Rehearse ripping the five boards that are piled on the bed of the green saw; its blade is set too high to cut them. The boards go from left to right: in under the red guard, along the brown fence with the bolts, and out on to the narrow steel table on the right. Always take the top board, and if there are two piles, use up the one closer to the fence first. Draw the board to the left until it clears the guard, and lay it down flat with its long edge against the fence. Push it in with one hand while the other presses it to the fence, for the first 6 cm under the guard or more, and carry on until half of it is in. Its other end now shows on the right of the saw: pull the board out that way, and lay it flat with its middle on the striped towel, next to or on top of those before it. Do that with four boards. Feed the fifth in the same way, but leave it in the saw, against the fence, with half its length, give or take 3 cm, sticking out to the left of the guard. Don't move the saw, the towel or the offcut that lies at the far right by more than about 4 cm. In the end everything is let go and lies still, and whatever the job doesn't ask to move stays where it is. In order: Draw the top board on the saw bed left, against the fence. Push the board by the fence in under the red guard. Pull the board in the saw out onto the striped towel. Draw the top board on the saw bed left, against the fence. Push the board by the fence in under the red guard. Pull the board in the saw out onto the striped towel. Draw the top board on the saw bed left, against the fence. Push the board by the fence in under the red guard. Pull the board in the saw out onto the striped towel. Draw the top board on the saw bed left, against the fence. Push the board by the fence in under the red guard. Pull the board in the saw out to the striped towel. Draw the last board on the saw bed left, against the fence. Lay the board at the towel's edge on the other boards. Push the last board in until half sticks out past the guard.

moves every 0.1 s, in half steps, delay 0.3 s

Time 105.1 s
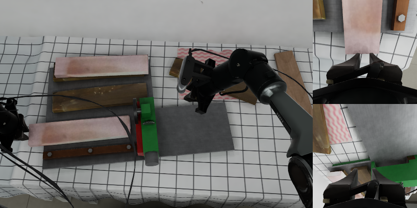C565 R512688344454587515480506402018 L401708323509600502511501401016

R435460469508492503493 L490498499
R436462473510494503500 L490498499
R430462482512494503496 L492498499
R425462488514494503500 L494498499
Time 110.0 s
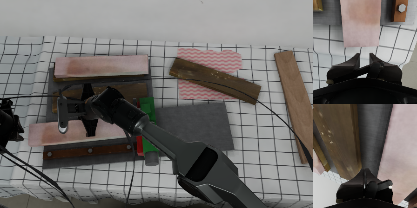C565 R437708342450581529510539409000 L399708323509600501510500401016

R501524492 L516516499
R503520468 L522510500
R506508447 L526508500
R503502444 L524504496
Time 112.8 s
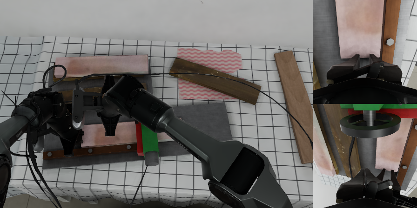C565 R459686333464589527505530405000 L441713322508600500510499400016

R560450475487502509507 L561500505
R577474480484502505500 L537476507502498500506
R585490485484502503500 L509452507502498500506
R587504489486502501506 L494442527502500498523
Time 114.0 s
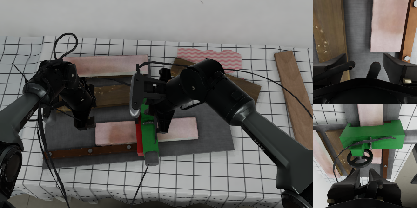C565 R493673327455588514496514401018 L451703340512599503510502401069

R555568491483490493518 L514506571499498490509
R532580493485486491525 L510504545499500492500
R516592495485484491517 L508502519
R502594496485484491522 L508500501
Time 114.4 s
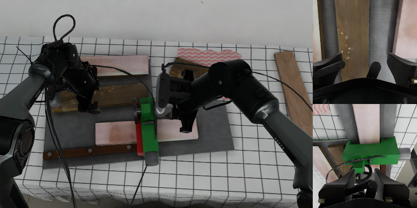C565 R503677327455589510497510401036 L452704352516599503511501401083

R496584498487486493515 L508498497
R494570499489490493507 L506496500
R496548496492494495500 L506498500
R496540498494494497515 L504498500
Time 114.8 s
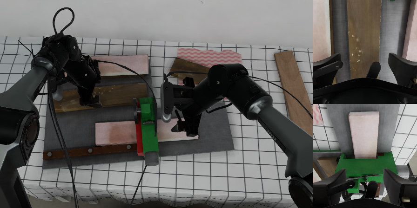C565 R506690327460591501507504400071 L453705356518598502511500401086

R494536499496494496515
R494536499496492496507
R494532499496494496500
R496528498496494498500
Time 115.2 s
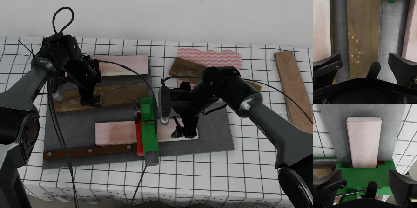C565 R505696328462592498509501400085 L453705356519598502511500401086

R496526498496494498500
R496526498496494498500
R494526499496494498500
R496520498496496498500
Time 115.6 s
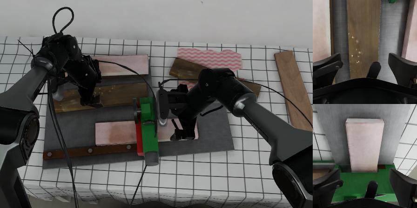C565 R505700328463593496511500401086 L453705356519598502511500401086

R498514496
R498510496
R498510496
R498510496
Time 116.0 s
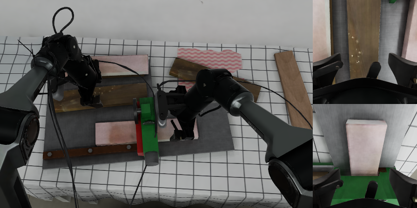C565 R504702328463593495512500401086 L453705356519598502511500401086

R500512496
R500510494
R500504496
hold
hold
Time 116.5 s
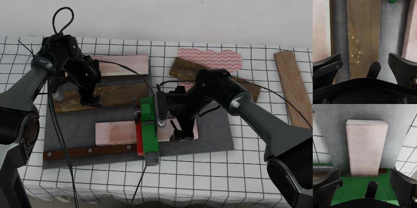C565 R504703328464593494513499401086 L453705356519598502511500401086

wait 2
R500516500500502500500 L500512500
R500530502500504500500 L498524500
R502540502500506500500 L498530502
R504540500500506500500 L500534500
R504534498 L500530502
R504528498 L500526500
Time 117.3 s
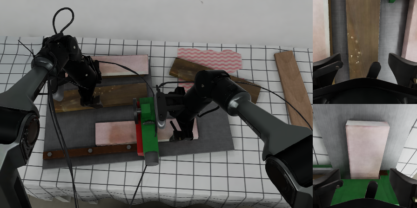C565 R504705329464593495512499401086 L453706355519598502511500401086

R504526498 L498524500
R504526498 L498524500
R506526498 L500524500
R506522496 L500522498
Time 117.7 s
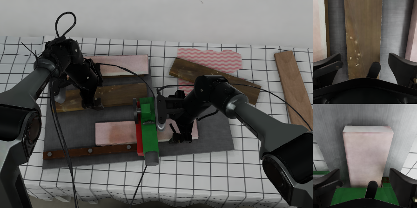C565 R504710329463593496511500401086 L453709355519598502510500401086

R506518496 L498518498
R506514496 L498514498
R506510496 L500512500
R506508496 L500510500
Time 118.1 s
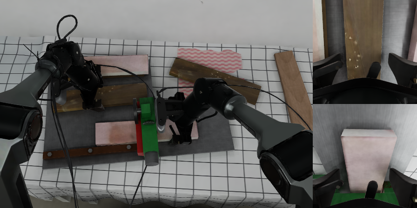C565 R504713329463593496511500401086 L453712355519598502510500401086

R506508496 L500510498
R506508496 L498508498
R506506498498502498463 L500506500500498500463
R504504500498502498463 L500502500500498500463
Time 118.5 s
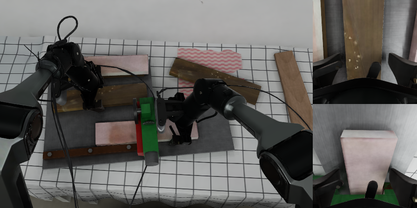C565 R504713329463593496511500401086 L453712355519598502511500401086

R502502500498502500478 L500500500500498500478
R502502500500502500488 L500500500500500500486
R502502500500500500488 L500500498500500500486
R502502500500500500488 L500500498500500500486
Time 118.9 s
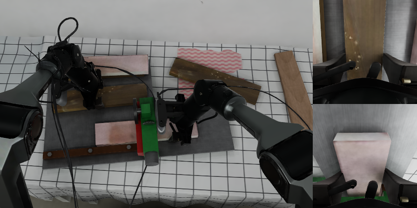C565 R504714328463593495510499401062 L453713356519598502511500401064

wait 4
R530500502 L496488498
R561498505 L492476499
R581498505 L488466499
R593498508 L470466498
R595498508500496498490 L456470502
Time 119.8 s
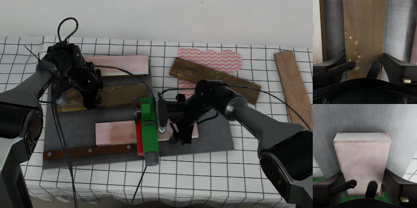C565 R506714328462593495510499401062 L453713355519598502511500401064

R593498506500494498490 L446476504
R593498504500492498490 L444480501
R595498504498492498490 L444482497502504500490
R593498502498492498490 L446480496
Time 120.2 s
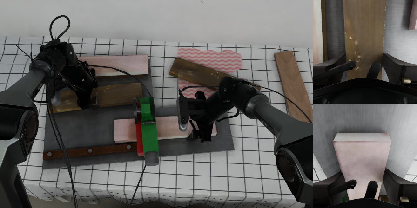C565 R521714331462593496509500400062 L447711355519598501512499401064

R595496502 L462480481
R592496500498498498490 L479482466
R592496498 L493482458
R591494505498504498490 L503482460506502500490
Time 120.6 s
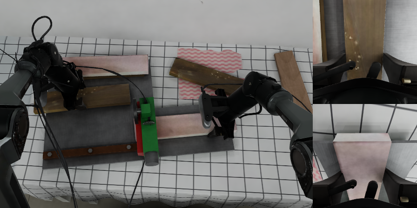C565 R535714333462592496511500401062 L438711353519598501511498401064

R589492513498508498490 L507482459508502499490
R582490515498508500490 L509484463508502499490
R552482542500516500490 L513484463506502500490
R526472566500522500490 L517484462506502500490
